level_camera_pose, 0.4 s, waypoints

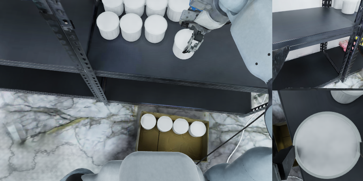R 187 758 418, -23 97 7, 29 0 96, 89. L -531 787 207, 48 26 84, 87 -3 -49, 101. Camera 887, 0 96 29, 100 0 0
R547689355477597507529500596089 L367697302548526584587497451101

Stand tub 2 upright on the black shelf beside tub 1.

R545702378477597508533500594048
